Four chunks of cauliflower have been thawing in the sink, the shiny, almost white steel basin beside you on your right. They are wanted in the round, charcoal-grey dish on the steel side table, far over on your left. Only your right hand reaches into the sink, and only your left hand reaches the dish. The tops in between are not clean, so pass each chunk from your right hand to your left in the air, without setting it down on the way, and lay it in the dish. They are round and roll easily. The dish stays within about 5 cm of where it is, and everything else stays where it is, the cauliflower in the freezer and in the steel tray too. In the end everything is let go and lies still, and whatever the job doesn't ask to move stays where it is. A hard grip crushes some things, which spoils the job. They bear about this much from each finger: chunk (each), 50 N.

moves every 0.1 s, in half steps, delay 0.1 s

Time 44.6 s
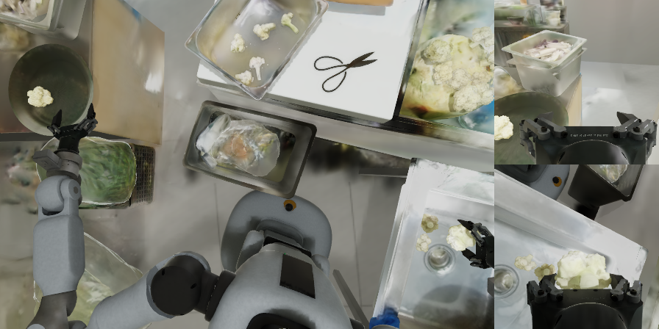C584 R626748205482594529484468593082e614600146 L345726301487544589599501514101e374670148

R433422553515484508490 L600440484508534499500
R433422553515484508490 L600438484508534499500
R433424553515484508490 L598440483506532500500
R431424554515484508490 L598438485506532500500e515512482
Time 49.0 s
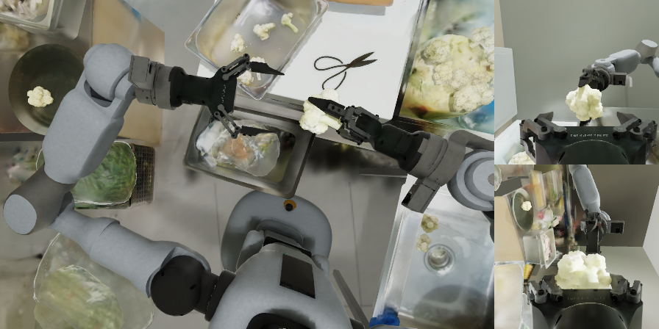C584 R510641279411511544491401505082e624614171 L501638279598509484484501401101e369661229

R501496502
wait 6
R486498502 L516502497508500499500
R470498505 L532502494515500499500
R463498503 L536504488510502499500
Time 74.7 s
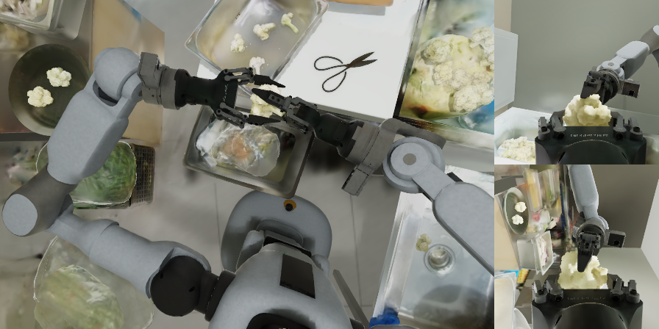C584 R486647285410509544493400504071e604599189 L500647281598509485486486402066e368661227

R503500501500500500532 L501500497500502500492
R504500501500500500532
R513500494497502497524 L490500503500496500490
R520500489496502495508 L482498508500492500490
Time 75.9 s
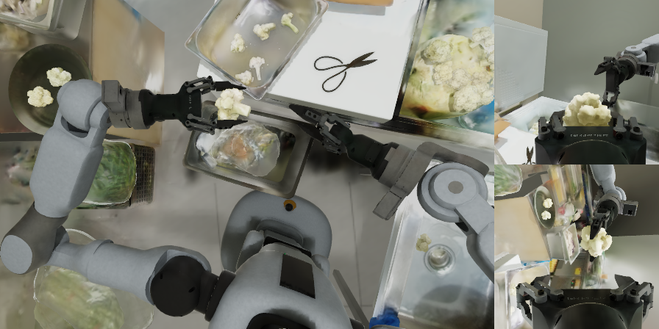C584 R504655276417528548479404519101e611598171 L481654283599515506508488401066e362667205

R529534478492504494500 L466526500501488502490
R539546473489506491500 L453536503499484504490
R546550468488506489500e525520460 L442542504500480506490e499492418
R531534478492504494500e523520474 L465526501501486504490e501484443
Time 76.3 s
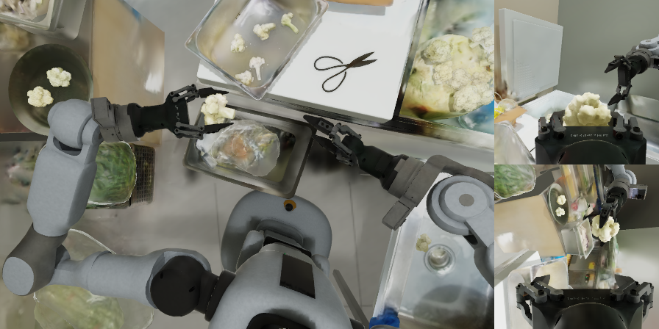C584 R512664272421536549475407527101e613599165 L473660283597518517519488403066e361669192

R532528477492504496500 L463522502499486504490
R543540469489506491500 L448526502499484504490
R550542465487508492500 L437532506500480506490
R532528475492504494500 L459522503501486504490
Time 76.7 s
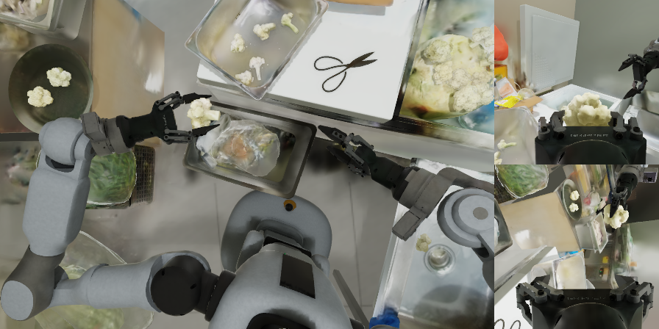C584 R520671267425544550471411535101e617603158 L463666283594521528531489405066e362667180

R534528474492504496500 L461522502501486504490
R544536467489506493500e520526458 L447528505499482504490
R549540463487508492500 L437532508499478504490
R532524475492504496500 L459520505499486504490
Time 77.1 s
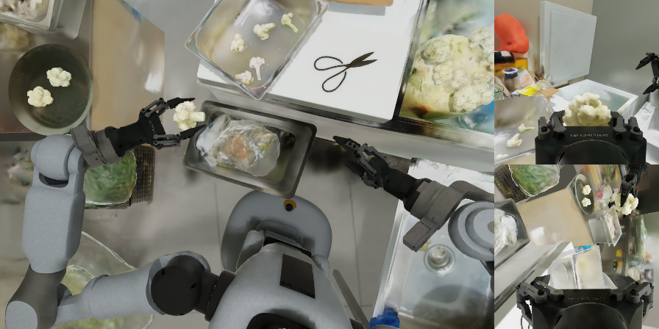C584 R529678262430551550468415542101e620606150 L453672283589524539542490410066e365668169

R532526475492506496500 L459520503499488504490
R544538467489508493500 L445526505499482504490
R549540463487508494500 L435530506497478505490
R532526475492504496500 L459520505499486503490
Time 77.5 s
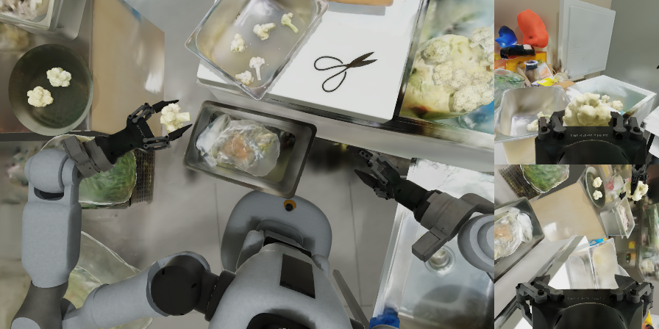C584 R537684256435557550467420550101e621610143 L443677284583528549553491416066e368668160

R530526476492504496500e515532470 L459520505499486503490
R541538466490506495500e517540461 L445528505497482505490
R547540464490508495500 L435532506497480505490
R530526476492506496500 L456520506499486504490
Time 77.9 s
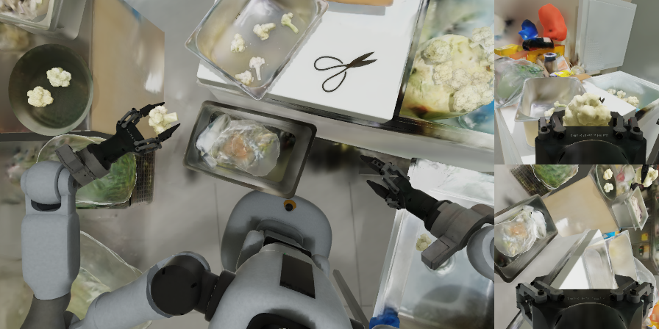C584 R546691250440563549467425557101e624615135 L433682285576531557562491422066e371668152

R530526476492506496500 L454522507499486504490
R542536467490506495500 L445528505497482505490
R547540464490508495500e507540458 L435532506497478503490
R529526474492506496500e507532470 L455520504499486503490
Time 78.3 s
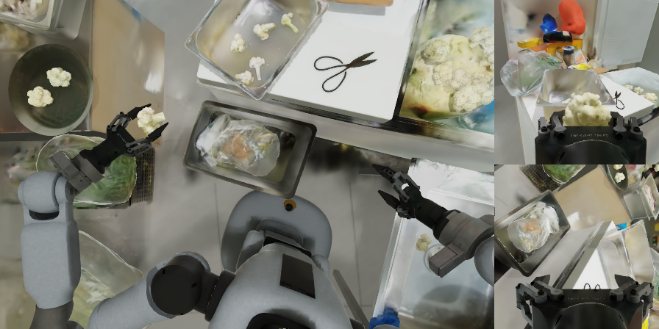C584 R555698245445569547467430563101e624619129 L423688286568534565571492430066e374668147

R526526475493506498500 L455520504497486503490
R538536469491506497500 L441526506497482505490
R547542462488508495500 L433534507497480505490e517512480
R532528475492506496500 L453522505499486503490e511514488
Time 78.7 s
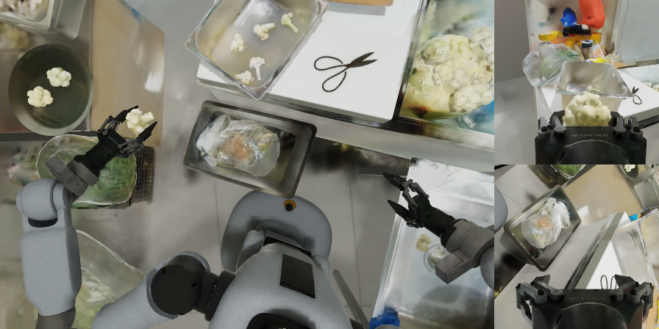C584 R562705239449573546469435569101e624623123 L413693287559537572579493439066e377668143

R532530475492506496500 L455518504498486501490
R540538466490506495500 L441526506497482503490
R547544462490508495500 L431532508495478504490
R532528475492506496500 L455520504497484503490
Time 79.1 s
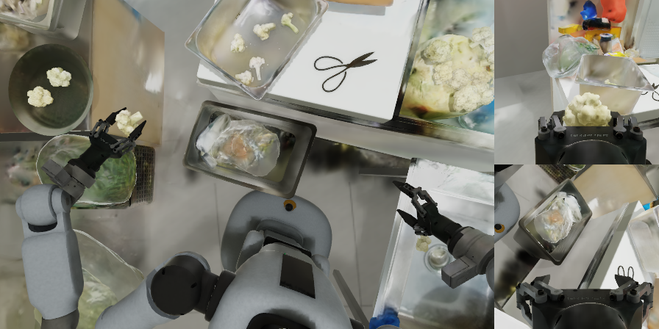C584 R570712234454578544470440575101e620621119 L403698288549540577586493449066e379669140

R531530473492506496500 L455520504497486503490
R540538468491508497500 L446526507497482503490
R547544462488510495500 L433532507497478503490
R532528475492506496500 L454522502498486501490
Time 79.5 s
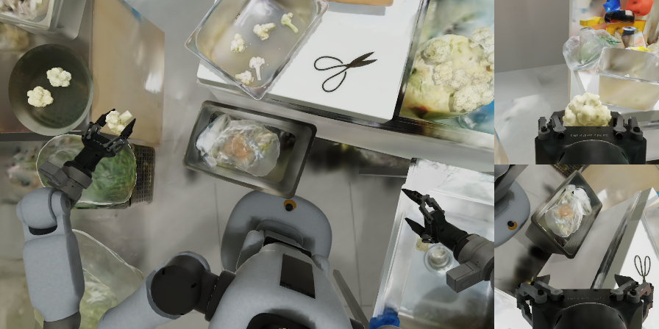C584 R578719228459581541473446580101e618618117 L393703289538543582591494460066e380670139

R532530475493506498500e493498492 L455522504496486501490
R540538468492508496500e493498492 L441526506495482504490
R547544464490510495500 L435530506495480504490
R532530475492506496500 L453520505498486501490
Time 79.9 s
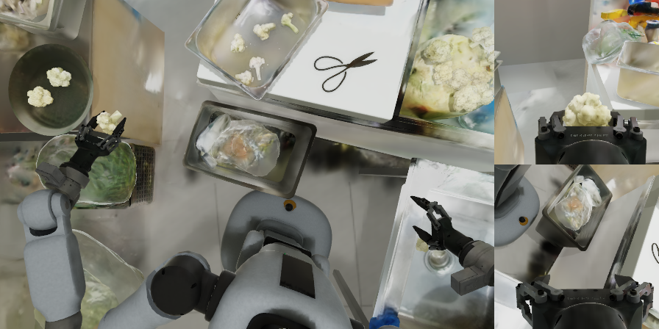C584 R586726222464585539476451584101e616617116 L383709290528546584596495471066e380670138

R532532475493506498500 L455520504498486501490e497490503
R540540468491508497500 L441526506497482503490e495488504
R547548462488510495500 L435534506494480502490
R529532474493508498500 L458522505496486501490
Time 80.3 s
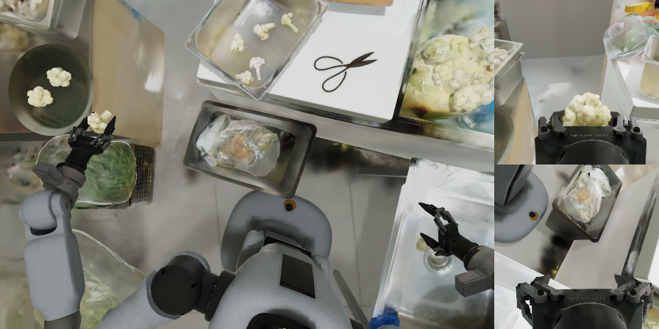C584 R594733217468588536479457588101e616616116 L372714291517549586598496483066e380669138

R527532472493508498500 L458520505496486501490
R538542467491508497500 L446526507496484501490
R545548462491508497500 L435530508494480502490e488492514
R530534476493506498500 L454520507496486501490e489486512
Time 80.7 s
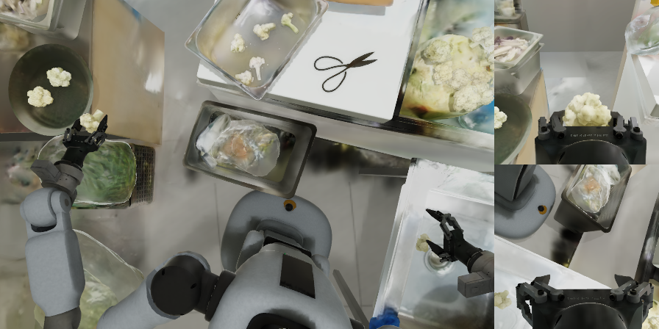C584 R601740211472590533484462591101e616615117 L362719292507552585600496494066e379670140

R527536474493508498500 L458522505496488501490
R534544468491508497500 L443528506496482499490
R540550462489508497500 L435532506496480499490
R527534474493506498500 L456520506496486501490e488490514
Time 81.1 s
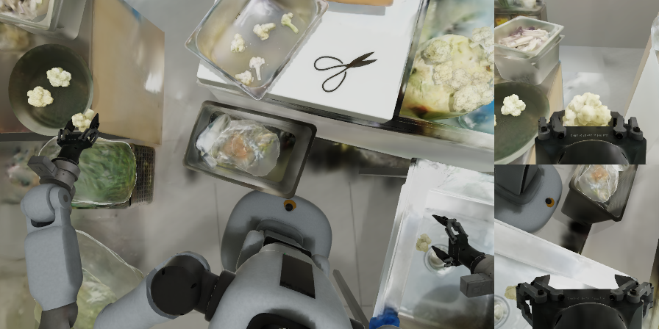C584 R609748205477593529488468594101e618617119 L352725293497555584600497506066e377670143

R526536475493506498500 L456520506496486501490e487484517
R533546471491508499500 L444526508496482501490
R539554464491510499500 L433534507494480500490
R527538474493506498500 L455520504496488499490
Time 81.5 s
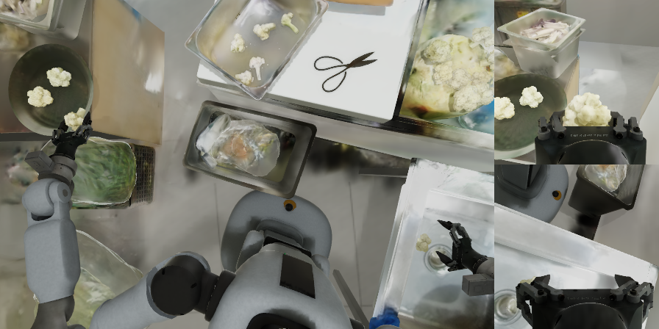C584 R616756200480595525493473596101e621620121 L342730294487557581598498518066e374669147

R524538476491506499500 L456518506498486501490
R531548471491508499500 L441526506496480499490e484492528
R538556467491508499500 L438532510495480497490e478486536
R524540476494506500500 L453520505496488501490
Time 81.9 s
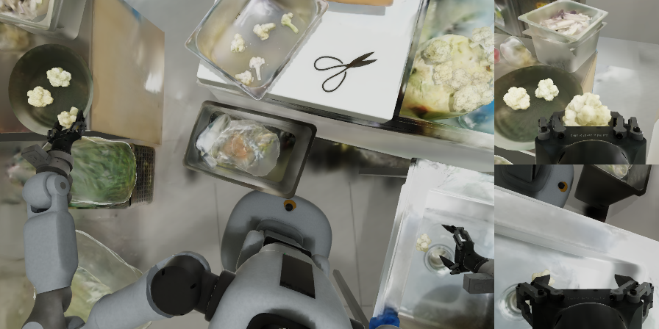C584 R622765195483596521498478598101e624624122 L333735296478560577596497529066e371670152

R522540478493506498500 L453524503496486501490
R529550472491508499500 L441528506496482499490
R531560467489508499500 L436530510496480499490e482498542
R524542476493506498500 L451520505496486499490e485488532
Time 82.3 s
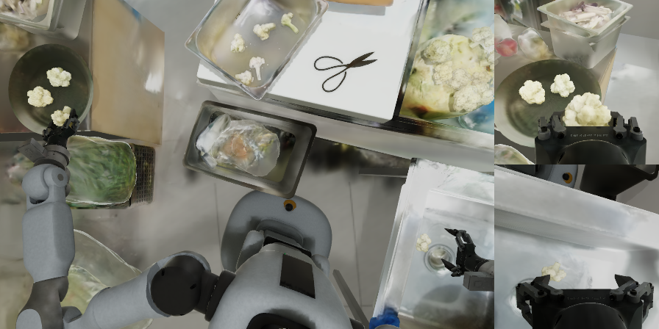C584 R628774190485597517503483599101e627630124 L323740297470562572592498540066e369670158

R519542479494506500500 L453522503496486499490
R524554476492506501500 L438528503496482499490
R527566472489508499500 L434530509496480499490
R520544483494506500500 L451518505496486499490e488490535
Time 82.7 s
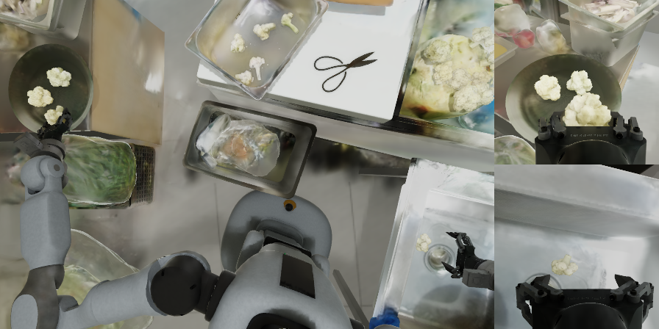C584 R634784186487598512508489599101e630638124 L313746298463565566587499550066e366670165

R515544487494504502500 L453520505496486499490e488486540
R520558483492506501500 L439526505496482499490
R517564482492506501500 L437528506496480499490
R513546487494504500500 L449518504497484499490
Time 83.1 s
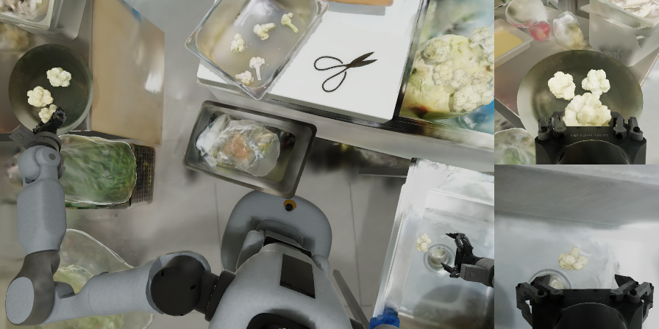C584 R638795182487599507512494599101e633649125 L303751300457568559580500559066e363669174

R508538493 L459514505497488499490
R505536496496502501500 L461514504498490501490e494492533
R502534493 L468512504498492501490e495488531
R501528497498502501500 L470510499498492501490
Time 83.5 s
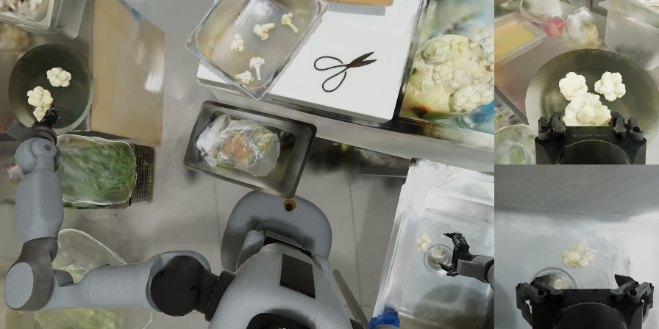C584 R640803181487599504515498599101e634657125 L296754301453569554576500566066e362670181

R501522497 L474506498500492500490
R499518498497500503500 L479504500
R501514497 L484504503500496500490
R501512502 L486502502
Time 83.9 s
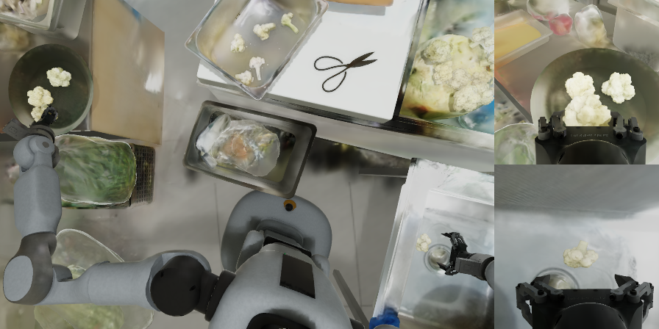C584 R640807180486599503516499599101e634662125 L292756301451570552573500568066e362669184

R500510500500500500500 L487500504500496500490
R497510499 L486502502e497490518
R499510498498502501500 L488502502500496500490e497488518
R499510498 L487502498
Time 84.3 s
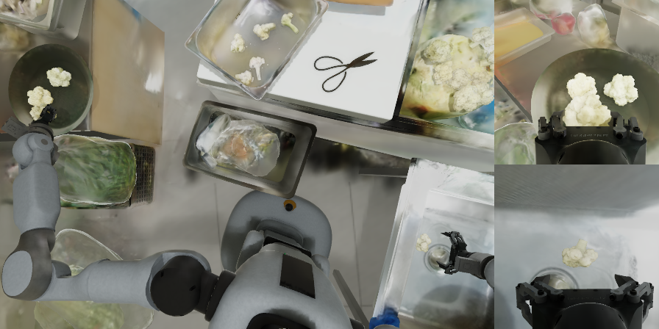C584 R641809180486599502516500599101e634664125 L291757302450570551571500570066e361669186

R498506501 L491500499
L494498500
L496498501
L496498501
L496498501
hold
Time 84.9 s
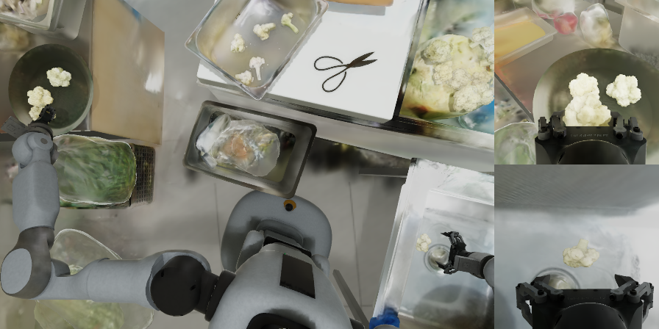C584 R641810180486599502517500599101e634666125 L290757302450570550571500571066e361668188

hold
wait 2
R488510502500502500495 L489512510
R476522504500504500495 L479526519
R468532504 L473532521
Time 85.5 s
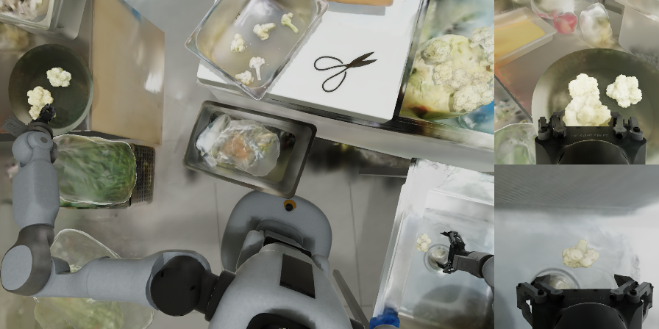C584 R640811180487599502518500598099e634667125 L289759303450570551571500570066e361668190

R468536500500502500500 L469532516
R477538499 L473534513
R482540497 L476538510
R491540497 L483540506
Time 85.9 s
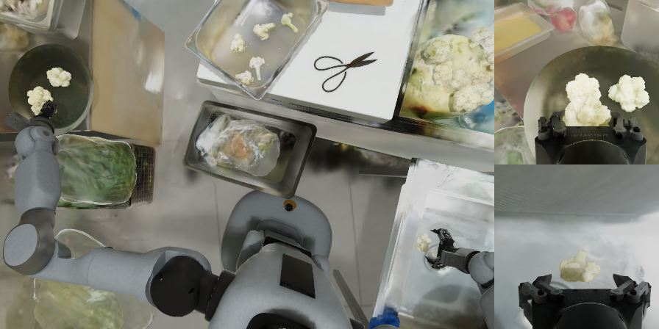C584 R635818181487599503519500598097e633673125 L285766308450570551571500570066e362669200

R494534496 L485536501
R497526497 L491528499
R497522499 L493520498
R497520499 L497518499
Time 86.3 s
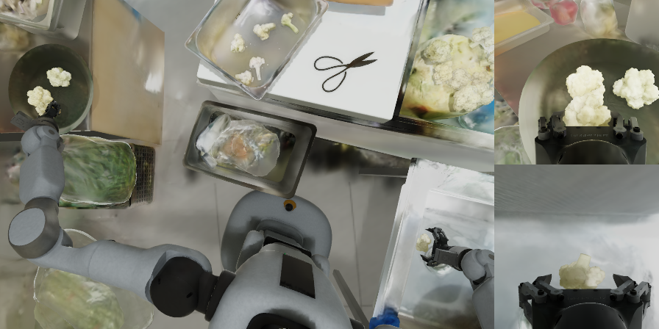C584 R634824181487599503519500598097e632678126 L283773308450570550571500571066e363669208

R497518499 L497514499
R499512498 L500510500
R499510498 L498508501
R499510498 L501508502
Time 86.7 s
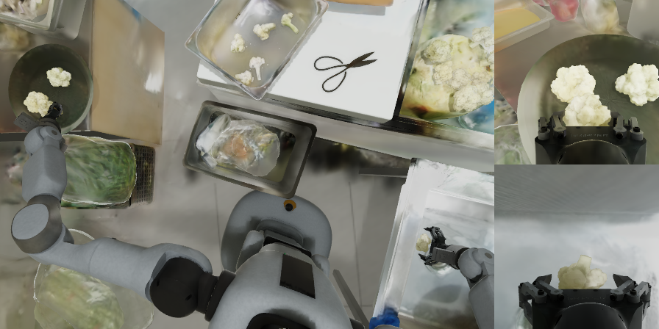C584 R633827181487599503519500598097e632681126 L283776308450570550571500571066e363670210

R497512499 L498508501
R497508499 L500506500
R497508499 L498506501
R499510498 L501508502
